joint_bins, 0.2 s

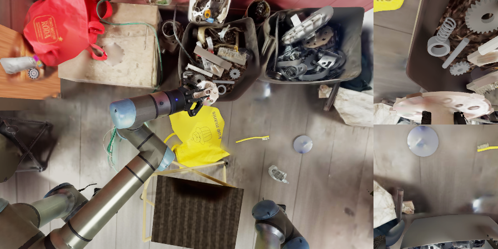R joints 44 -127 110 -96 -70 -41, 376 -538 431, 50 -2 -87, 2 100 -1, 88. L joints 49 -62 92 -170 -112 18, 620 -21 263, 30 -74 -61, 93 37 1, 22. Camera 560 18 864, -10 3 -99, 8 -100 -3

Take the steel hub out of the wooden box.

128 128 128 128 128 128 255 112 133 105 149 106 144 0
